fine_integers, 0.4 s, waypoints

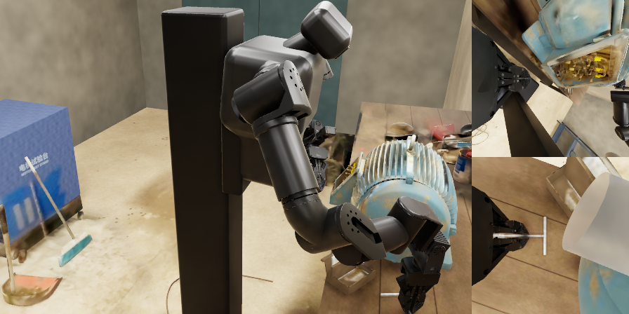R 375 -74 15, -3 8 -100, 93 37 1, 8. L 48 345 103, 30 -69 -66, -79 -57 24, 0. Camera 248 -1054 861, -32 85 -42, 94 35 0
37530,-7354,1516,-17181,-25474,-801,809,4805,34523,10289,22368,-9974,8141,0

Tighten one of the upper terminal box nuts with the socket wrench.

36586,-7840,2931,-17206,-25466,-773,0,4806,34528,10294,22357,-9976,8124,0
